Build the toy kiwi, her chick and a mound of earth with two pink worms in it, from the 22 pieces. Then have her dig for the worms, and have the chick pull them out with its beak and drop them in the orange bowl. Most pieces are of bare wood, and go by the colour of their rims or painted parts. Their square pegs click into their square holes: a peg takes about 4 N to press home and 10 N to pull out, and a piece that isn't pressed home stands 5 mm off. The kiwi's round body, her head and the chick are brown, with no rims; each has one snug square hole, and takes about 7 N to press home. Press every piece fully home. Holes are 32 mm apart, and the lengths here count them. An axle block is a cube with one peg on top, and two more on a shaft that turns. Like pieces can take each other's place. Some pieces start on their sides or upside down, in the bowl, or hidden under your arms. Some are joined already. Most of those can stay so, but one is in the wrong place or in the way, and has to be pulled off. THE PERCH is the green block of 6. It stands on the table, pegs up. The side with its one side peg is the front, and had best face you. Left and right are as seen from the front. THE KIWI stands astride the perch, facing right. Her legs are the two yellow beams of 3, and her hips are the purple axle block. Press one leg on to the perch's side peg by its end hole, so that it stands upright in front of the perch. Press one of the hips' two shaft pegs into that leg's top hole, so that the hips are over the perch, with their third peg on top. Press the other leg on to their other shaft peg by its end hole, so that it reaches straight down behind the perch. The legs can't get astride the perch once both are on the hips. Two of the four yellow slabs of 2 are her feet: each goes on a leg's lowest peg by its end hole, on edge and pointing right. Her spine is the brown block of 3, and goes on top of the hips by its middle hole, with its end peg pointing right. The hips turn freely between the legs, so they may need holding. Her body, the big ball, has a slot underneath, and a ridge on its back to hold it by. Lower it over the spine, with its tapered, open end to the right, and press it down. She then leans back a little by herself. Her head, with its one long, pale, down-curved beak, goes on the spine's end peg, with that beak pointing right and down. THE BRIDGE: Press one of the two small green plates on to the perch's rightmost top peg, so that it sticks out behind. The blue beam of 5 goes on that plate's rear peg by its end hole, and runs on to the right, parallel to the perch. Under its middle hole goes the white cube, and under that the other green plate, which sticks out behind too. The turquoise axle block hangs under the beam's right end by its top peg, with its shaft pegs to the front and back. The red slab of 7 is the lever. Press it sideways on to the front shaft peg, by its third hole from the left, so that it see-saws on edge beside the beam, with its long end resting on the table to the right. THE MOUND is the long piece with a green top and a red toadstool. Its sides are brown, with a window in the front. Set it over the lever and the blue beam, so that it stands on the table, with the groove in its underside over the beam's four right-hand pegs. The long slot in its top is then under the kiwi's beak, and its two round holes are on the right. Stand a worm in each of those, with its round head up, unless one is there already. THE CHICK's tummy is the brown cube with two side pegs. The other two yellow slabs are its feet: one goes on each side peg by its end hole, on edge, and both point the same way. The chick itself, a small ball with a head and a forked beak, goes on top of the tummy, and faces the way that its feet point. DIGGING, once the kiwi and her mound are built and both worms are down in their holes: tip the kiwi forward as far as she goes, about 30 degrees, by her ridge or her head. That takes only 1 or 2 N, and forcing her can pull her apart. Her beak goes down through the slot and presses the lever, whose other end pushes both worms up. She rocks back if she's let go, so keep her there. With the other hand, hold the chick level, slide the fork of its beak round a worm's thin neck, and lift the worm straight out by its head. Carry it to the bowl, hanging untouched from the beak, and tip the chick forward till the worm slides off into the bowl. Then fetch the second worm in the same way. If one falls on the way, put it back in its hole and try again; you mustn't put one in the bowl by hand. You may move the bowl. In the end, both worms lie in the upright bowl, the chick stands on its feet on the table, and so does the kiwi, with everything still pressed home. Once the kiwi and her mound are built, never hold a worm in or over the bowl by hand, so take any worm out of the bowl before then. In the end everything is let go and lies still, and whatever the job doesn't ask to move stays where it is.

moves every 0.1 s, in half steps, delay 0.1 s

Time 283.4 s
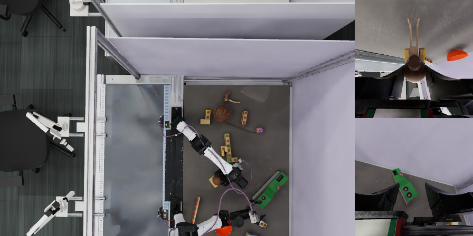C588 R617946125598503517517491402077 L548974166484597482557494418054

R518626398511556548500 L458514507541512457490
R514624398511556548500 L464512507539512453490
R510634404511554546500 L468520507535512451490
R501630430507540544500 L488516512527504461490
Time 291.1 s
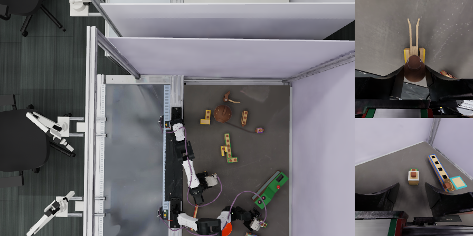C588 R619993093583524450448500414077 L527992164545588515533499406054

L506520504506500496490
L506520504506500496490
L506520504506500496490
L506520504506500496490
L506520504506500496490
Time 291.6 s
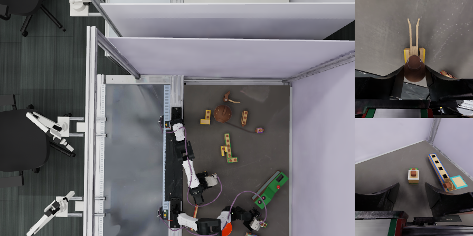C588 R619994093583526450449499414077 L527992164546588514533499406054

R500496500 L506518504506500496490
R500494498 L506518504506498498490
R502494498 L500500500500500500490
R502494498
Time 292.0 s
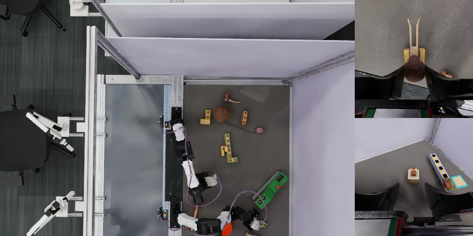C588 R619995093583526450449499414077 L527992164547587514532498405054

R502494498
R502494498
R502494498500502498473 L500502500500500500536
R502494498500502498473 L500500500500500500536
R502494498500502498480 L500500500500500500533
